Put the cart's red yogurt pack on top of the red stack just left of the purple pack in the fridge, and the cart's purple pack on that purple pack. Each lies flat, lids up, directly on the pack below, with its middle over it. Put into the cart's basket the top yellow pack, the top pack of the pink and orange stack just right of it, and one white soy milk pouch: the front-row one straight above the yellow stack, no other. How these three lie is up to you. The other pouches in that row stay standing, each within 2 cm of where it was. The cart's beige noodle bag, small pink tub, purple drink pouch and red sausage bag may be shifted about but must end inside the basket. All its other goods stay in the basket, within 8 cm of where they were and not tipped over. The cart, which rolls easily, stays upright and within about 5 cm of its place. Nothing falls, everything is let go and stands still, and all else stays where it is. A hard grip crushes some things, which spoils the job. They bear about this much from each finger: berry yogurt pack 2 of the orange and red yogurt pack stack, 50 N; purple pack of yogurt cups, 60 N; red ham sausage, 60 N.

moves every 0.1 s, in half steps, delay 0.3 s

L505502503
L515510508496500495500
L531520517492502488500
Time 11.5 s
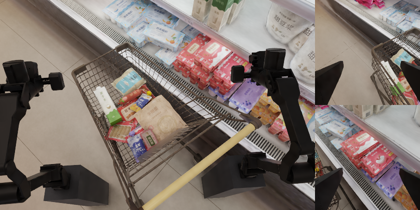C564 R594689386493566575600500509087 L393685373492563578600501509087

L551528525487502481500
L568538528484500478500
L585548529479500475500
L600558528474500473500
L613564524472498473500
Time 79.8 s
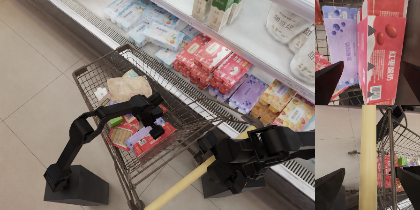C564 R538682286445583491443471577080 L497765346525595483557472423086

R507492502
R506492500
R504492501
R505492503
R505492503
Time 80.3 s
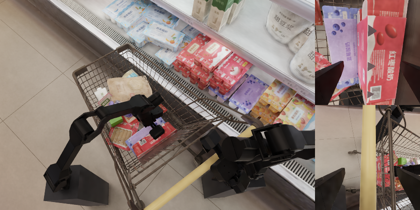C564 R540680287445583491443471577080 L497765346525595483557472423086

R506492500
R506492500
R504494501
R505494503
R506494500
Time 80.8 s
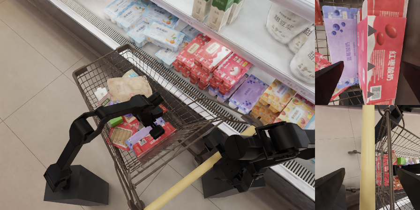C564 R541677287444583491443471577080 L497765346525595483557472423086

R506492500
R503496501
hold
hold
hold
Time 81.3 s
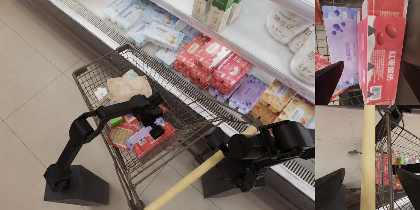C564 R542676287444583491443471577080 L497765346525595483557472423086

hold
L506506492505502503500
L514510485508502506500
L518510479511500507500
L518512479511500507500
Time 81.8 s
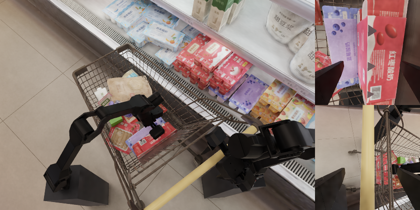C564 R542676287444583491444471577080 L497766346525596484557472423086

L514510485508500506500
L508518493506500504500
L508524497
L506530498
L506530498
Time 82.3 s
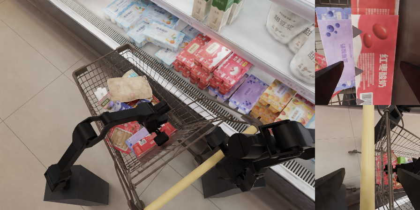C564 R542676287445583491444471577080 L501768341519598491556481420086

L506530498
L506528498
L504518499
L494504508500500500470
L487496519500500500470
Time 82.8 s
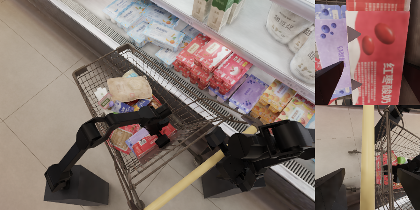C564 R542676287445583491444471577080 L502775341519598492557483420086

L489496516500500500485
L494498508500500500460
L499498503502500499460
L499498503502500499460
hold
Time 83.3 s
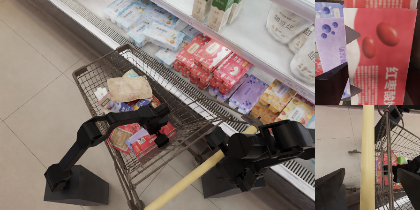C564 R542676287445583491444471577080 L501777342519598491556481420063

hold
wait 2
L496454506
L493408511
L494380513
L495374510
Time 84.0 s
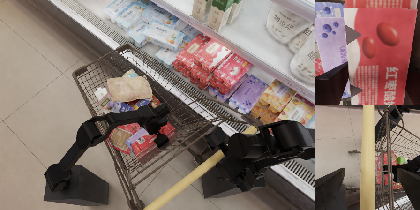C564 R542676287445583491444471577080 L501776342519598491557482420063

L497378509
L492382509
L497426505
L501472502
L504498499
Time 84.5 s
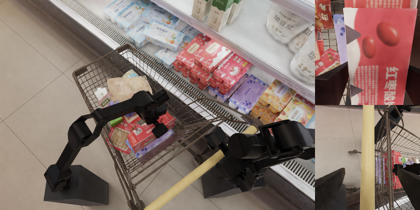C564 R542676287445583491444471577080 L498749346517598491557483420063

hold
L504494499
L504494499
L504494499
L500498500
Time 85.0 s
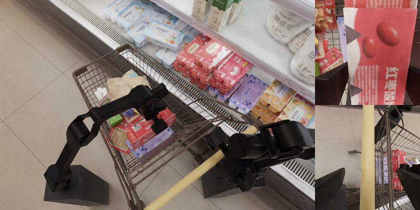C564 R542676287445583491444471577080 L498743347517598492557483420063

hold
hold
hold
hold
L501496502502496499490
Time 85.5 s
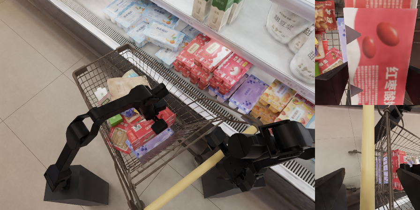C564 R542676287445583491444471577080 L498743347518598492557483420063

L502490506503486495490
L500482513504474486490
L497476518506462479490
L494468521506454473490
L494462519503450470490
L489460518502450468490
L486460515501452466490
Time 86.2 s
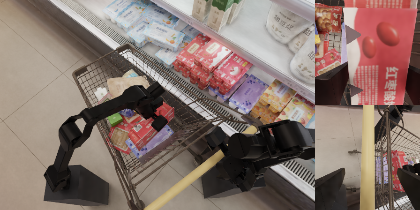C564 R542676287445583491444471577080 L498739349529596500570479432063

L485464511499456466490
L484468509498462469490
L487474504498472475490
L492484503499484484490
L496492501499494492490
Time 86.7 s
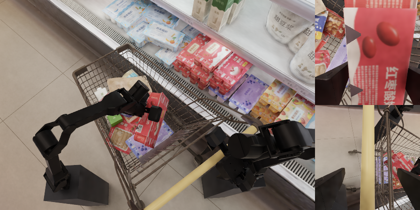C564 R542676287445583491444471577080 L495730353550585518584459464063

hold
hold
hold
hold
hold
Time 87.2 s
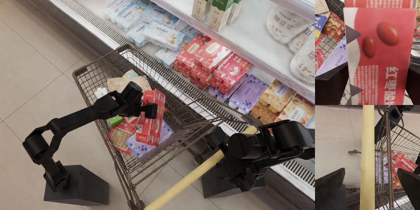C564 R542676287445583491444471577080 L493727353555580523583451473063

hold
L505494503501498497490
L509478508501492489490
L516454511500486475490
L521430514500480462490
L524408515499476452490
L521390514499476446490
L515374508496478438490
L507364502495482434490
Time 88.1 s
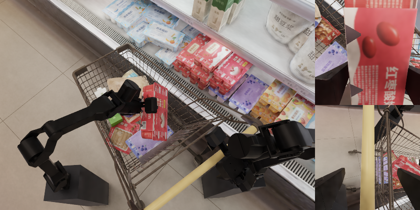C564 R542676287445583491444471577080 L497717356566569530575436482063

L500360494495486432490
L491362486493490435490
L482370478493496439490
L477384474493500446490
L477402474495504453490
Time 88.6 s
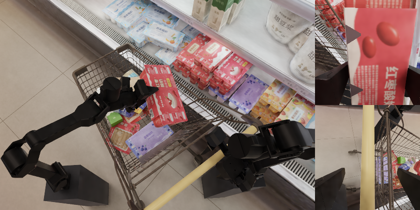C564 R542676287445583491444471577080 L500686357586528543533406495063

L480426479497504465490
L487456487498502480490
L494482494499500492490
L497494499
hold
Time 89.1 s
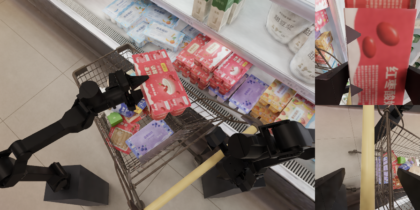C564 R542676287445583491444471577080 L496662352590495542494400500063

L499496503
L499496503
hold
hold
hold
hold
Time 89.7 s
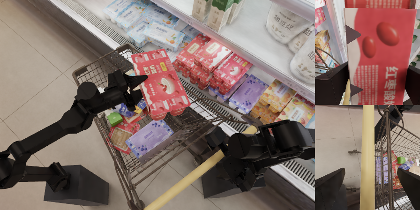C564 R542676287445583491444471577080 L496661351590493542492400500063

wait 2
R501496502497504503500
R501484510490514508500
R505470522480528515500
R511454532470540523500
R515442539461548530500
R523430543457554535500
R533422542454556540500
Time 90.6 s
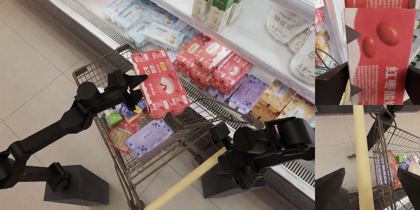C564 R543672290438578491456475586080 L496661351590493542492400500063

R540420539454556545500
R549420532454552547500
R554424522456544546500
R555428513463538546500
R552436504470532542500
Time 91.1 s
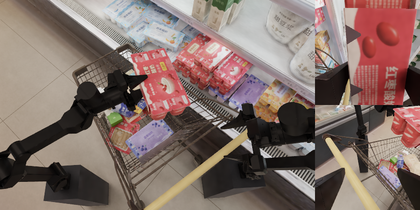C564 R550655300414550502506506600080 L496661351590493542492400500063

R546450498478524535500
R535466497483518525500
R522478495490508516500
R509490497496504508500
hold
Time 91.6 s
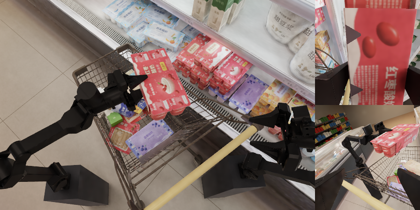C564 R563639302404520520526538589080 L496661351590493542492400500063

hold
hold
hold
hold
hold
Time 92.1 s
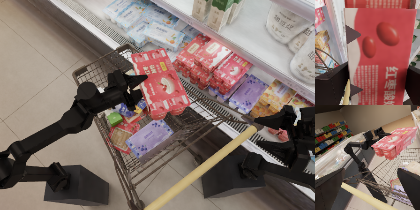C564 R565637301404515522526543587080 L496661351590493542492400500063

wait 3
R497500503498500501500
R485502511492502503500
R471502522483506506500
R459504535474508511500
R447508543466510513500
R441514551461510517500
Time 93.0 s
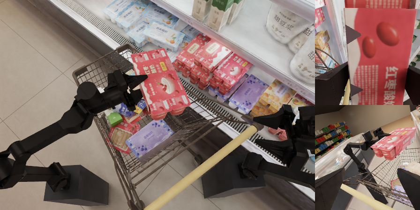C564 R564637302404515523527545585080 L496661351590493542492400500063

R437520559458512518500
R438526561454512521500
R439534564453512522500
R446540566453512524500
R451544562453512524500
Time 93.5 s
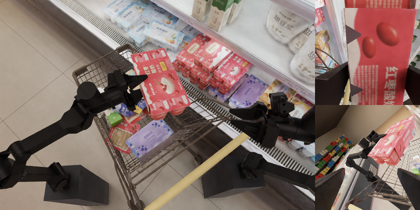C564 R549640314404510527525573564080 L496661351590493542492400500063

R459544560453510524500
R466546556455508523500
R474546549461508521500
R479544539466506520500
R487534530474506517500
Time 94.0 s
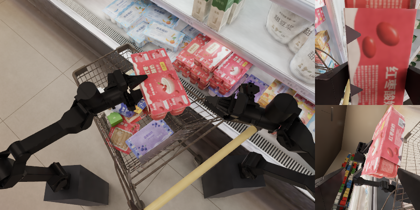C564 R536651330406503535513596526080 L496661351590493542492400500063

R491526524481504513500
R496516512487502506500
R497508505494500502500
hold
hold
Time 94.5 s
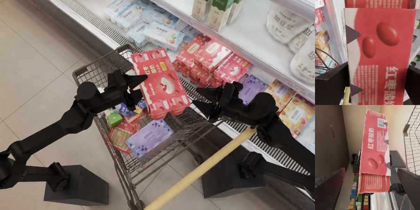C564 R532660338408500539501600501080 L496661351590493542492400500063

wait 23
R491504505497500503506
R481506513497500505506
R473508515496500506500
R475506514496500506500
R477508512496500506500
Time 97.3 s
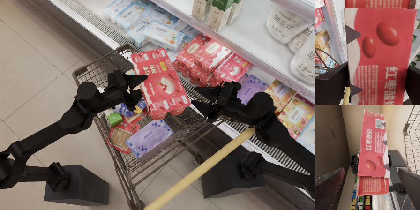C564 R530661339408499539499600499085 L496661351590493542492400500063

R478508511496500506500
R480506511
R482502510
R482500508
R483500506
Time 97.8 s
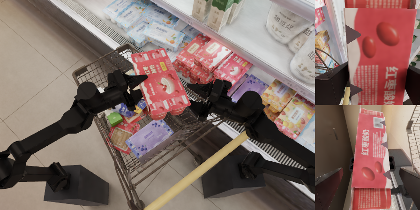C564 R524663342408496539494600496086 L496661351590493542492400500063

R485500507
R487500506
R489498506
R491498503
R491500503
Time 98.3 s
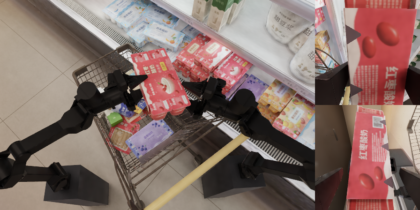C564 R520663344408496539494600495086 L496661351590493542492400500063

R491498503
R491500505
R493500504
R493500504498500501500
R491498505
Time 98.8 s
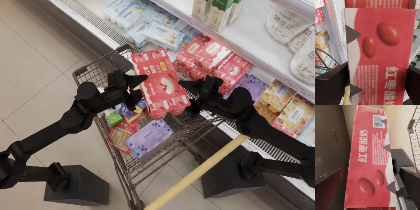C564 R518663345408497539494600495086 L496661351590493542492400500063

R491498505
R491500503
R491500503
R492498503
R495500504500500500460
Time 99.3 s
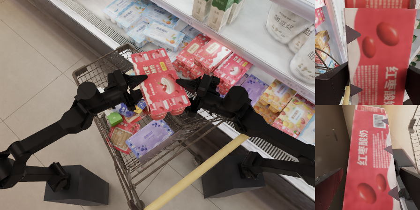C564 R516663346408497539494600495086 L496661351590493542492400500063

R499500503500500500460
R500500500500500500460
R499502498500500500460 L500500500500500500460
R500502500500500500460 L500500500500500500460
R500502500500500500460 L500500500500500500460
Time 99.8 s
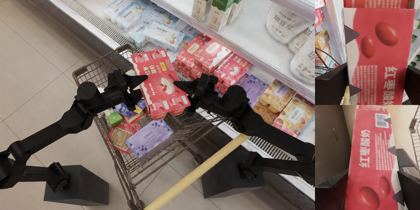C564 R514662347408496539493600495058 L496661351590493542492400500061

hold
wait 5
L500506500498500501526
L501512502497500503526
L491512497497500503524
R500496500 L482510491
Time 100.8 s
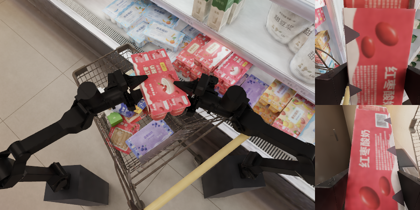C564 R514663347408496539493600495058 L496661351590493542492400500061

R502490499 L480512490
R503492501 L480512492
R502492499 L483512493
R501496502 L485514492
R500496500 L490514495
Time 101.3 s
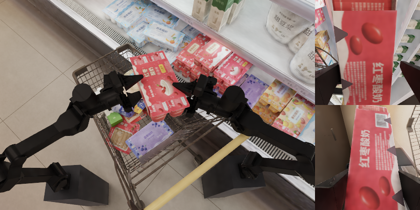C564 R514664346408498538495600493058 L492660350590492543491400500086

L490514495
L491516497
L491516497
L492516496
L494516496
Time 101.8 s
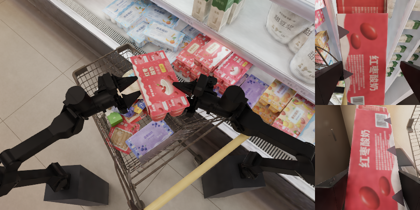C564 R514664347408498539495600493058 L488659348590491543491400499086

L495518497
L496518499
L496518499
L496518499
L495518497
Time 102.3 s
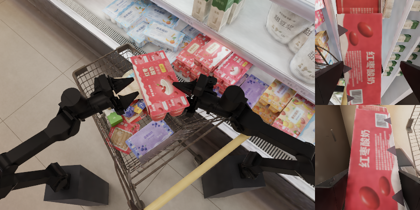C564 R514664347408498539495600493058 L486659346590490543490401499086

L495518497
L495518497
L496518499
L496518499
L498520501
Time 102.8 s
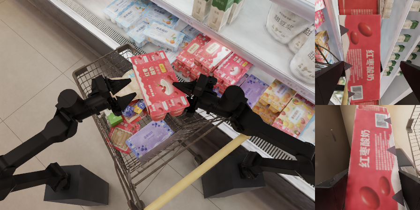C564 R514664347408498539495600493058 L483659345590490543490401499086

L500518500
L503516501
L503516501
L503516503
L503516503
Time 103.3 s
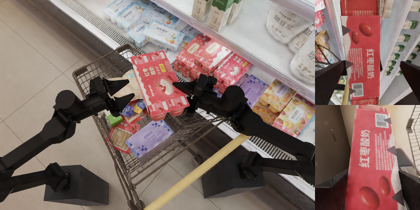C564 R514664347408498539495600493058 L482659345590490543490401499086

L504512501
L503508501
L501504502
hold
hold
R511494507501504502490
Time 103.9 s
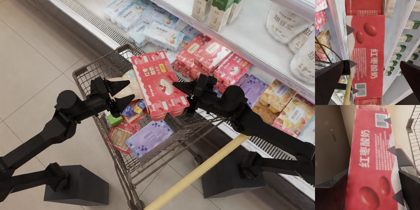C564 R514664347408498539495600493058 L482661345590492543491400500086

R542482524503516503490
R585466541508532506490
R629454552514550510490
R664448551516562511490
R692448538519570513490
R709450513521576512490
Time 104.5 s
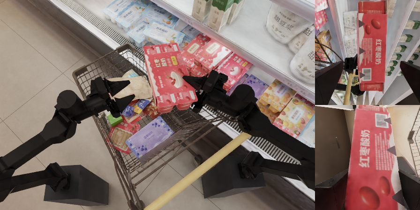C564 R525660353415494552492600498058 L482661345590492543491400500086

R712460485521580512490
R703468456523582511490
R684482433522580510490
R658492416520574508490
R627500412517564507490
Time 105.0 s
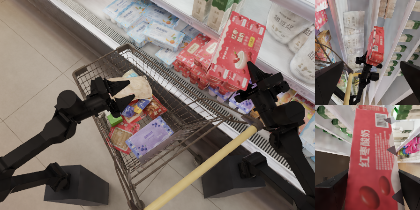C564 R575647358465473590488596524058 L482661345590492543491400500086

R593506419515554506490
R565508436510540505490
R536506461505524503490
R514504485502510499490
R501506502
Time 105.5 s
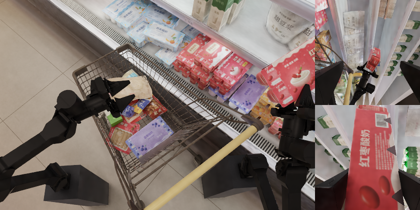C564 R610644337520456588502590544058 L482661345590492543491400500086

R497506505
R499504504
R499502504
R499502504
hold
